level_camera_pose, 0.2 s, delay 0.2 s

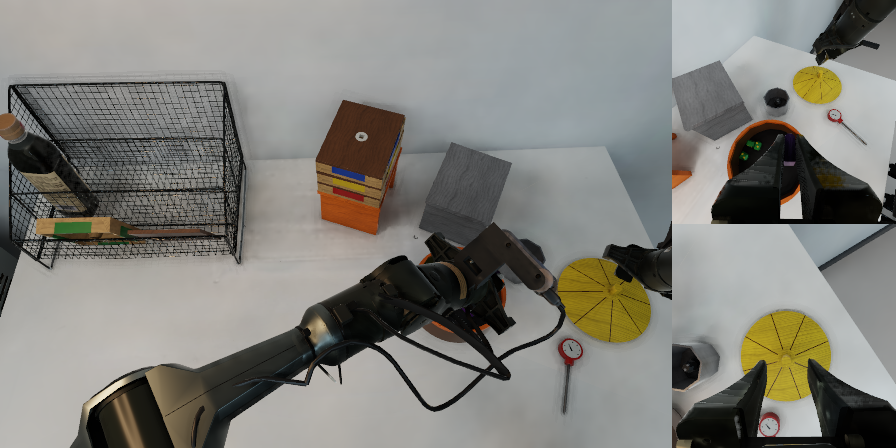R 476 680 301, 17 93 32, 89 0 -46, 40. L 209 581 257, 64 67 39, 52 0 -86, 9. Camera 792, 0 87 50, 100 0 0
R619670325517593532589500454040 L552645314564567539552500414009

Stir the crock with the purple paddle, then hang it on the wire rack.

L545621318564564543556500417000
